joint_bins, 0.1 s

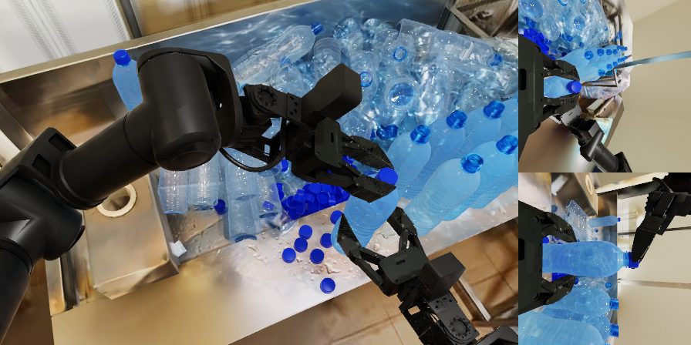R joints -36 -57 70 -107 -53 -13 -7, 514 -63 172, 71 69 -14, 69 -72 -1, 72. L joints -59 31 -42 -111 53 62 -23, 504 -81 311, 27 -83 -49, -95 -30 0, 31. Camera 172 2 797, 47 19 -86, 38 -93 0

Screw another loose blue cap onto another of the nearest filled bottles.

128 128 128 128 127 128 128 85 128 128 128 128 128 128 128 0
